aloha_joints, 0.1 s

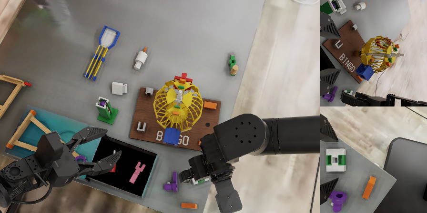R joints -101 -37 123 -119 17 -20 63, 292 -76 25, 0 1 -100, -28 96 1, 72. L joints -88 104 -101 -144 68 22 -16, 348 165 183, 46 -68 -57, -83 -56 0, 61. Camera 154 42 1013, 33 0 -94, -1 -100 0
[-1.544, 1.813, -1.764, -2.511, 1.188, 0.389, -0.274, 0.57, -1.756, -0.645, 2.148, -2.073, 0.300, -0.353, 1.099, 0.66]

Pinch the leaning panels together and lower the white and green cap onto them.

[-1.544, 1.813, -1.764, -2.511, 1.188, 0.389, -0.274, 0.57, -1.748, -0.643, 2.151, -2.071, 0.305, -0.349, 1.094, 0.67]
